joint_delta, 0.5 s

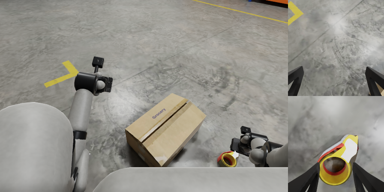R joints -10 17 28 -39 -2 31 -16, 411 -475 143, 32 -14 -94, -39 -92 1, 49. L joints 1 17 3 -123 3 68 -3, 598 274 469, 75 11 -65, -3 -98 -20, 89. Torso joints 198. Base. Camera 66 61 929, 69 -1 -72, 0 -100 1

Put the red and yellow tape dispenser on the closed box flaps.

R503503500498501500497501 L487502505484507527497500 T479 B500500500
